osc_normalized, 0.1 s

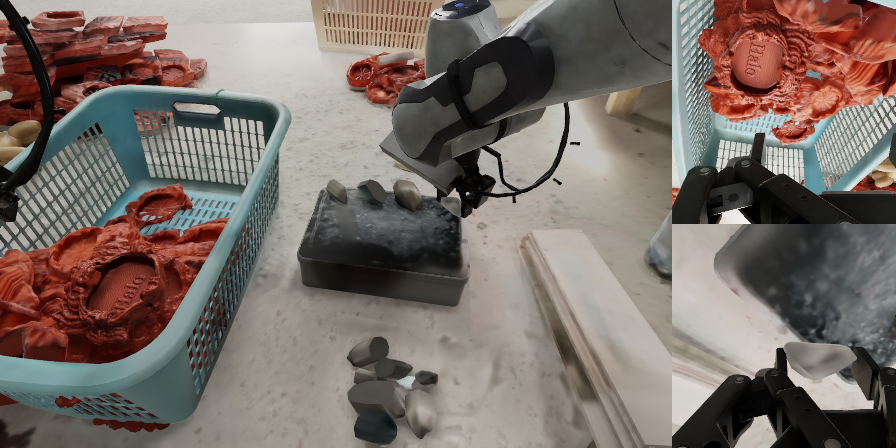R 612 -203 163, 11 -18 -98, 83 56 -1, 51. L 344 366 390, 47 1 -88, -2 100 0, 88. Camera -4 36 672, 75 -4 -66, -5 -100 0

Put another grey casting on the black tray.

[0.074, -0.026, -0.007, 0.000, 0.000, 0.000, 0.75, 0.000, 0.000, 0.000, 0.000, 0.000, 0.000, -1.00]
